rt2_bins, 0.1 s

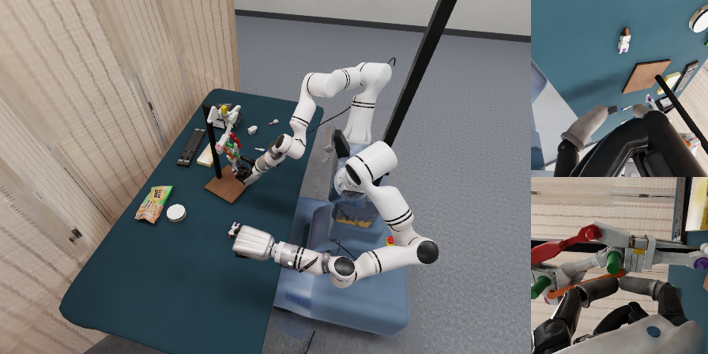R 441 28 199, 93 -38 4, 2 -6 -100, 0, tips 15 98 107, 5 107 145, -8 77 94, -25 82 78, -43 76 77. L 297 375 229, 30 -62 -73, 91 -4 41, 25, tips 19 95 116, 44 117 141, 34 76 79, 51 74 70, 61 81 51. Camera 133 785 1053, 15 -63 -76, -97 -24 0

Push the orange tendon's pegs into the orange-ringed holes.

0 127 129 128 128 128 128 255 128 128 128 128 128 128 128 128 128 128 128 128 128 128 128 128 128 128 128 128 128 179 128 128 128 128 128 128 128 128 128 128 128 128 128 128 128
